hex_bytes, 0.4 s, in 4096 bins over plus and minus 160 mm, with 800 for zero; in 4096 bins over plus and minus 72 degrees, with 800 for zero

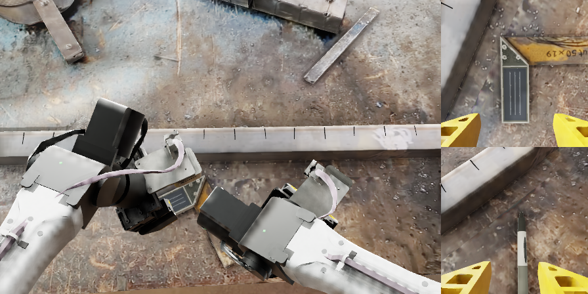R 133 759 189, 43 75 51, 77 -1 -64, 36. L -100 751 210, 34 92 17, 45 0 -89, 56. Camera 857, 0 93 36, 100 1 0

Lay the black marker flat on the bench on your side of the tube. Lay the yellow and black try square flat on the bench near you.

80480B7FD7FC8047FD9F67FC7F87FF7FC7FE800664
